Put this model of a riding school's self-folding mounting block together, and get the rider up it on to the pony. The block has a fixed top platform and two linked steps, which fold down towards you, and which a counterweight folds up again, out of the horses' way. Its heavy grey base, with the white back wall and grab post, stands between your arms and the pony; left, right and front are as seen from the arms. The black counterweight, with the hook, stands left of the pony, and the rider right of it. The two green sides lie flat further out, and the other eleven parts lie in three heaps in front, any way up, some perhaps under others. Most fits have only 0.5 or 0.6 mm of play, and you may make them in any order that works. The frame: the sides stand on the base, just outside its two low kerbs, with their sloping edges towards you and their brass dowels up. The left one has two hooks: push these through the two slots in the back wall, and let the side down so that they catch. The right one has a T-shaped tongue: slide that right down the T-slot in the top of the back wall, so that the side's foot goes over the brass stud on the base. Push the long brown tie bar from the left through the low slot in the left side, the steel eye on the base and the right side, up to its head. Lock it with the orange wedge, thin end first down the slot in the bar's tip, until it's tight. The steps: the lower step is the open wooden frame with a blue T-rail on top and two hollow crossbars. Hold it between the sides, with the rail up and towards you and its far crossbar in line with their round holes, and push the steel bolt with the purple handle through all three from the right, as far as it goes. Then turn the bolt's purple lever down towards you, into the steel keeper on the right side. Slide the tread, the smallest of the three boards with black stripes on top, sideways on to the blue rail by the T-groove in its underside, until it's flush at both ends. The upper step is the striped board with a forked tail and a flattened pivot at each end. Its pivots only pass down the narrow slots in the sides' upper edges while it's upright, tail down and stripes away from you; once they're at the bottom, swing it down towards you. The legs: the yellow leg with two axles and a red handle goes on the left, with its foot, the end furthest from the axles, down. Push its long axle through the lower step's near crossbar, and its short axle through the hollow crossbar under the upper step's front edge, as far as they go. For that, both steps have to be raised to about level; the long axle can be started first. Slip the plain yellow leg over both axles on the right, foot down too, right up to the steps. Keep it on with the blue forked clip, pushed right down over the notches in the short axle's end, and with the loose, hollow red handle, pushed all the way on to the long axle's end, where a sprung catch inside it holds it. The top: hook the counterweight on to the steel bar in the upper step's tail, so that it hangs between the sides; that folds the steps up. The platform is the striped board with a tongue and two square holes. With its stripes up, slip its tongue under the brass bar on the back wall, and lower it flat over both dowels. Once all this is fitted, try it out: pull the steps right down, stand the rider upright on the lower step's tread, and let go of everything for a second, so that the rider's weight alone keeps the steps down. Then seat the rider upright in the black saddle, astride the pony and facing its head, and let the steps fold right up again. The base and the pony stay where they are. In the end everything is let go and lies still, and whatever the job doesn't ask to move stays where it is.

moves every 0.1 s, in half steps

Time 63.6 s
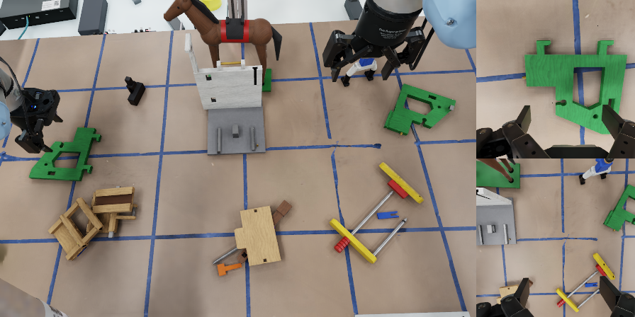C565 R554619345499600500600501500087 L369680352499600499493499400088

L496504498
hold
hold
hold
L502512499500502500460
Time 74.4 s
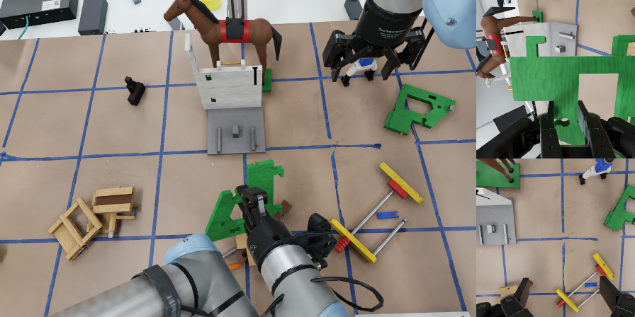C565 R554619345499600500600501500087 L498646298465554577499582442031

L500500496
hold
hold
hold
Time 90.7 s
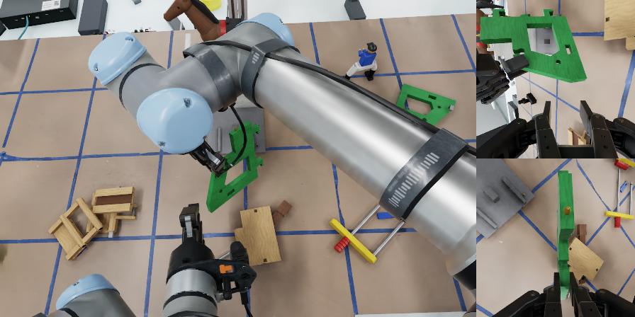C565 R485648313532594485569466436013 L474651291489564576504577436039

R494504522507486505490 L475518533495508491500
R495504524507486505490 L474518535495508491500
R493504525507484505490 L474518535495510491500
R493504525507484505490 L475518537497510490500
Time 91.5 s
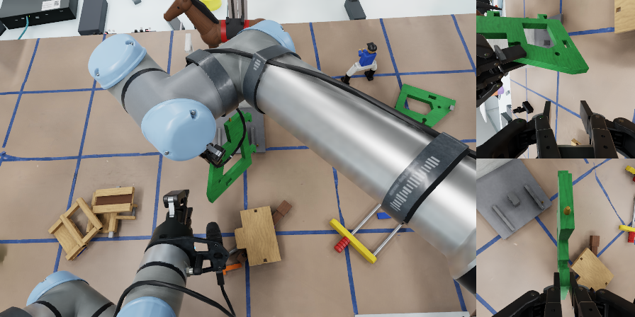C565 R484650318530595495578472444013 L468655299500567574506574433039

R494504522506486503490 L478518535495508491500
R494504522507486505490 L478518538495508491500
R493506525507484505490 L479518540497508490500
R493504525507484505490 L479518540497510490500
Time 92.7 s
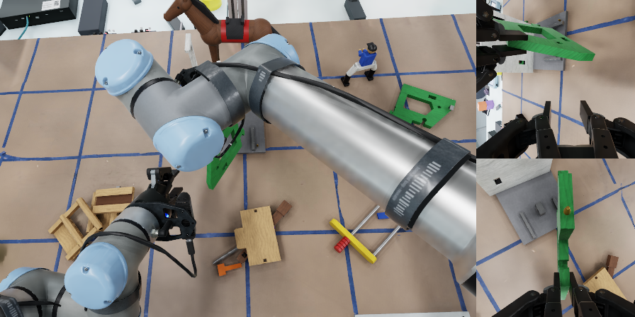C565 R481652326524597507588481457013 L461661313515570570507570429039

R495506524507484505490 L481516543497510490500
R496508525507484505490 L482516545497510490500
R495506524506486503490 L484514541497508490500
R495508524506486503490 L484514541495508491500
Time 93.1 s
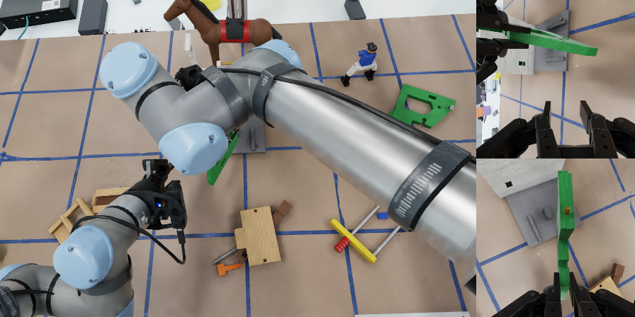C565 R481653329522597512591484462013 L458663318520570568507569427039

R495508524506486503490 L484512541495508491500
R495510524506486503490 L485514543495508491500
R495512524507486505490 L485514543495508491500
R495512524507484505490 L484514546497508490500
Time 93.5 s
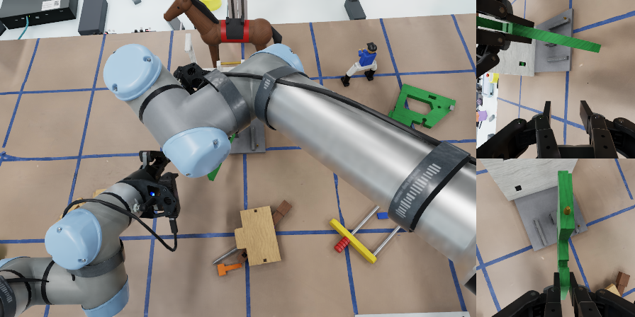C565 R480654332519597515594487467013 L457664323525571566507567426039

R495512524507484505490 L484514546497510490500
R495512524507484505490 L484514546496510489500
R496510521506486503490 L486514540497508490500
R496510521506486503490 L486514540495508491500
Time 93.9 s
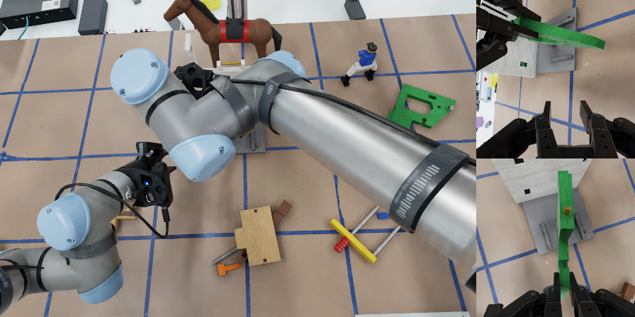C565 R479655335516597519596489473013 L455666328530571564507565425039

R495510519505486504490 L487514542495508491500
R496512521506486506490 L488514544495508491500
R496514521506486506490 L489514545497510490500
R496516521507484505490 L487514546497510490500
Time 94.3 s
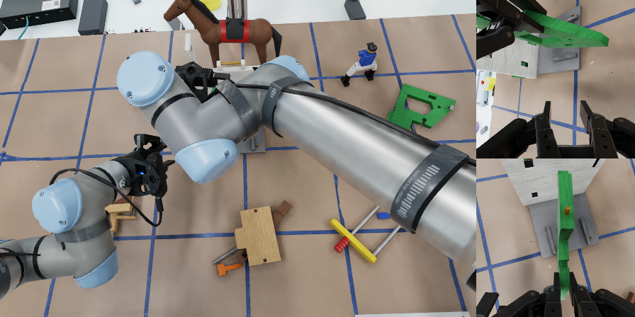C565 R479656337513597522597492478013 L453667333535571562507564423039

R496516521507484505490 L487514546497510490500
R496516521507484505490 L487514546496510489500
R495514519506486503490 L489512541495508491500
R494516517506486503490 L490512543495508491500
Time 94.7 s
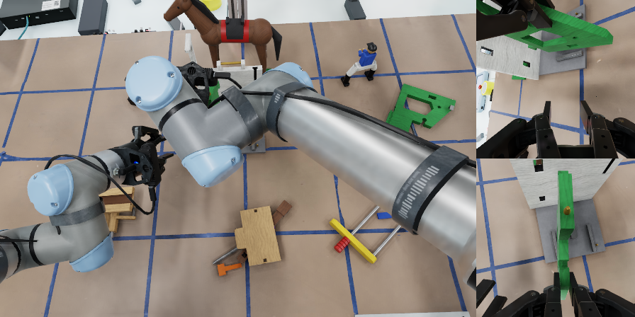C565 R478658339510596526599494485013 L452669339540570559506562422039

R495516516505488504490 L490510543495508491500
R495518516505486504490 L491510544497508490500
R495518516505486504490 L492510546497508490500
R495520516505486504490 L492512546496508489500
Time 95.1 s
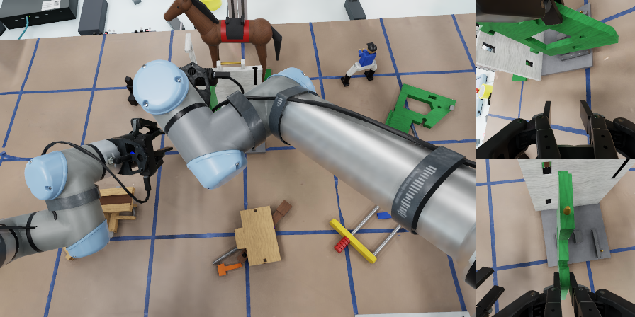C565 R478659341507596529599496490013 L451670344545569556506561421039

R497520515506486503490 L490512547496510489500
R497520515506486503490 L491512549496510489500
R496518514506488503490 L492510543497508490500
R497516511505490504490 L492508543495508491500
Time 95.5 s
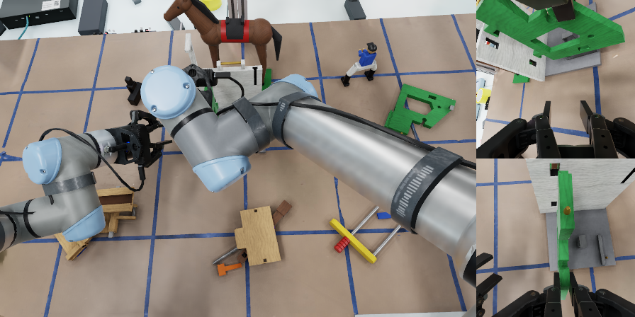C565 R477661343503595532600498496013 L450671350550568553506559419039

R498514508504492502490 L495508544495508491500
R498512508504492502490 L496508546495508491500
R498512505504494502490 L497508548497510490500
R498510505504494502490 L498506549497510490500
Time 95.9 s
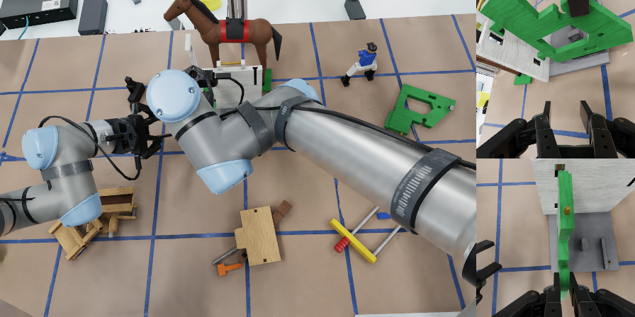C565 R477662344501594533600499499013 L449672355554567550505557418039

R498510505501494502490 L498506549496510489500
R498510505501494502490 L498506549496510489500
R498510505 L500506544497508490500
R499508503 L503502542497508490500
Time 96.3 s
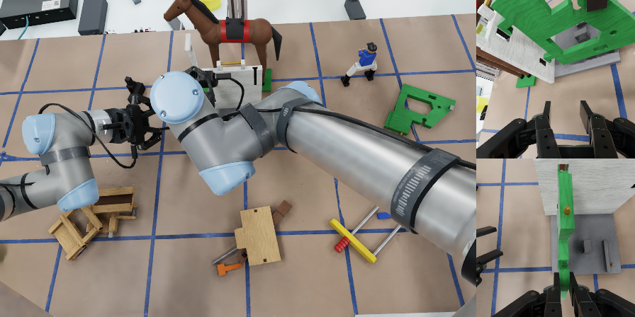C565 R477663345500594534600500501013 L449673361559566547504556417039

R499506503 L507500540495508491500
R501506502 L510498538495508491500
R500504500 L513496536495508491500
R500504500 L514496533497508490500
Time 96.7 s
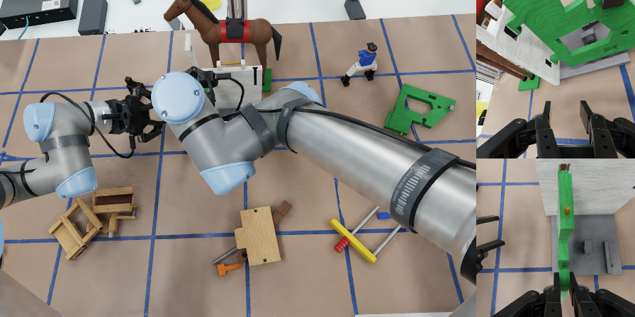C565 R476664345499594534600500502013 L450672365563564544504554416039

L514496529498508492500
L513496527498506492500
L511496524497506495500
L510496522497506495500
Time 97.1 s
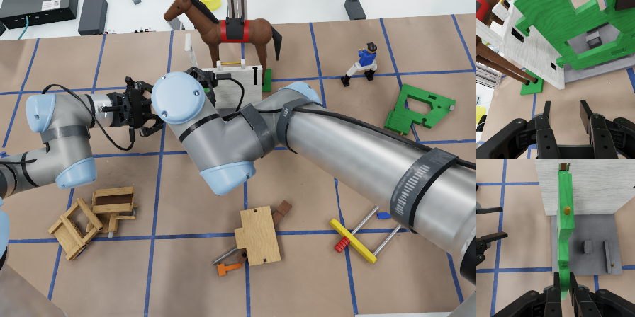C565 R476664345499594534600500502013 L452672369566563542503553415039

L509496520497504495500
L508496518497504495500
L506498515
L509498511
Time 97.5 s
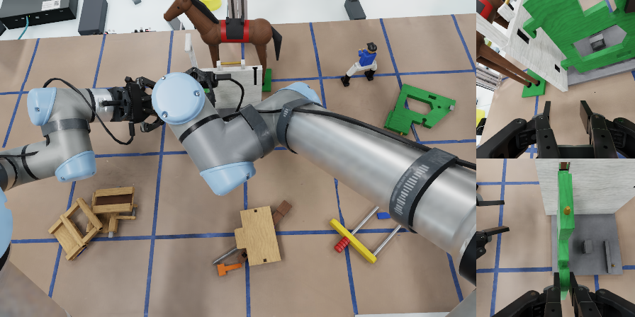C565 R476664345499594534600500502013 L453671371567562540503552415039

L508498507501504497500
L510496506
L509496504501504497500
L509496504
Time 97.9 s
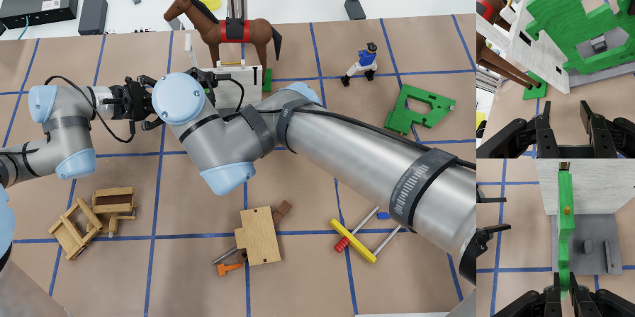C565 R476664345499594534600500502013 L454670372568562539502552415039

L508496502498502497500
L508496502
L508496502
L508496502498502497500
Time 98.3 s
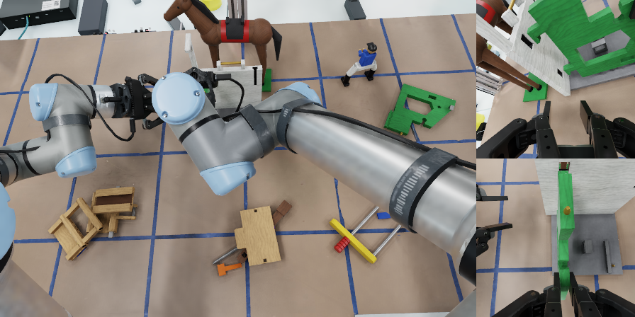C565 R476664345499594534600500502013 L455670372569561538502552414039

L508496502
L506496503
L506496503
L506498503499502498500
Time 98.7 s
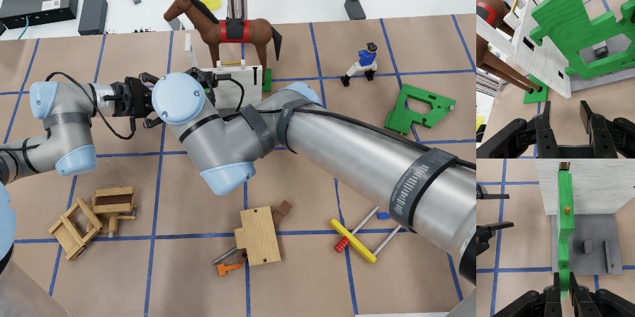C565 R476664345499594534600500502013 L455669372570561538502551414039

L508498502
L508498502
L505498502
L503500501
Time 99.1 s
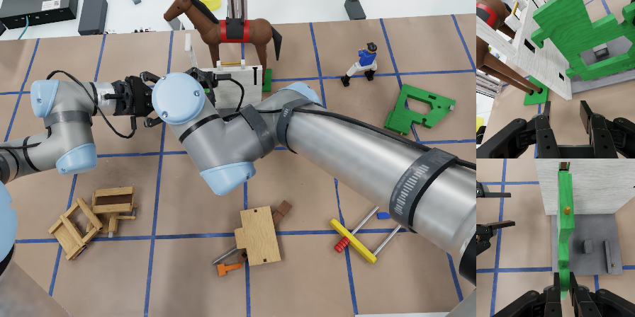C565 R476664345499594534600500502013 L456669372570561537502551414039

L503500501
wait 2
R502500503
R501502506
R502504508
R500504509
R500506509503498501490
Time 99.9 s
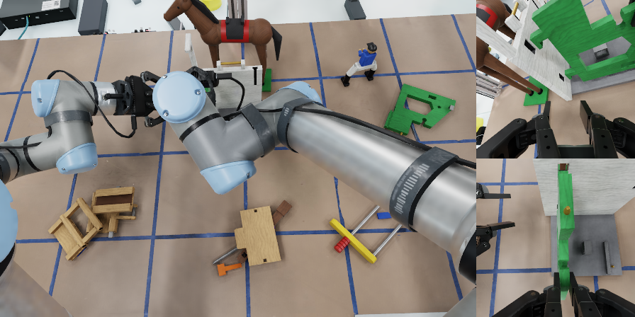C565 R477664346500594534600500502013 L456669372571560537502551414039

R500506509
R500506509
R502508508
R501508506
